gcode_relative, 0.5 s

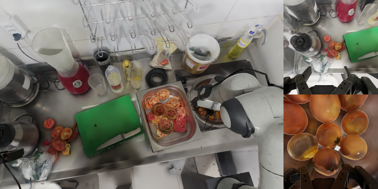R 459 -362 59, -24 1 -97, -84 -50 21, 68. L 313 552 567, 26 -1 -97, 0 -100 1, 88. Camera 222 97 1207, 35 -5 -94, -16 -99 0

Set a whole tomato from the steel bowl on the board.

T1 G91 G1 X10.3 Y-0.4 Z43.6 A-0.1 B-0.1 C0.0 S66.3
T2 G91 G1 X0.0 Y0.0 Z0.0 A0.0 B0.0 C0.0 S87.3
